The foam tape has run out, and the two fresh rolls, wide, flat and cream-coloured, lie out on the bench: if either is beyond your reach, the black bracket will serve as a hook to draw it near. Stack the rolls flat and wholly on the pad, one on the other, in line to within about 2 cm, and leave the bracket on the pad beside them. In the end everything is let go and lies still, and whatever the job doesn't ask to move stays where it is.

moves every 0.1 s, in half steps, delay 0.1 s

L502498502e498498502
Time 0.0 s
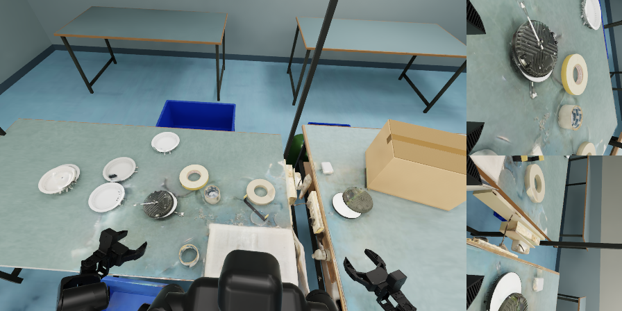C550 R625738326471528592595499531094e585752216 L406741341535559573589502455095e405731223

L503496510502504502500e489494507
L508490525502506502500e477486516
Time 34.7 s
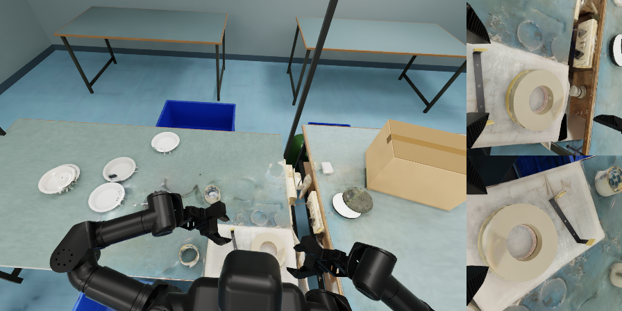C550 R560741317449582527548501588080e641709253 L501733342567574506511499401079e388681303

hold
hold
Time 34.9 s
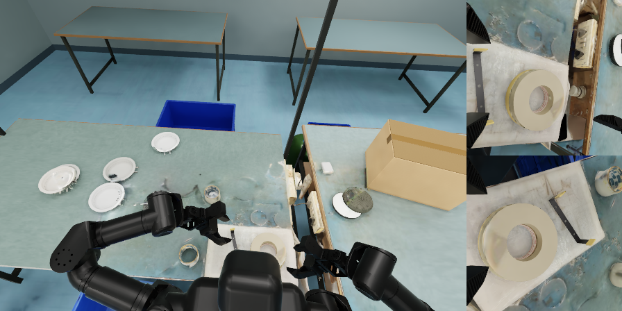C550 R560741317449582527548501588080e641709253 L501733342567574506511499401079e388681303

hold
hold
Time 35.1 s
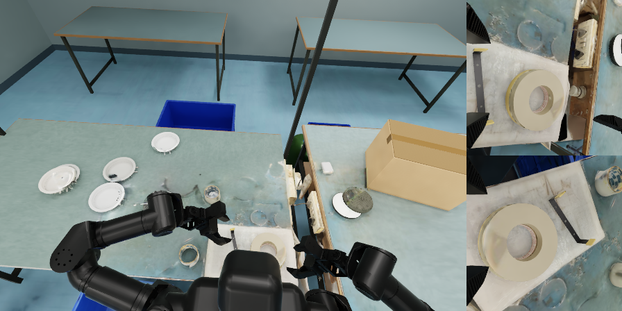C550 R560741317449582527548501588080e641709253 L501733342567574506511499401079e388681303

hold
hold
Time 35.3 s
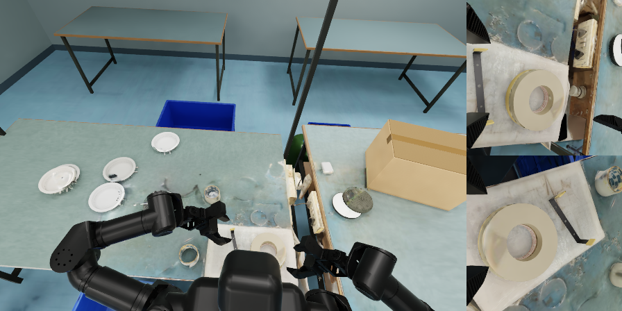C550 R560741317449582527548501588080e641709253 L501733342567574506511499401079e388681303

done
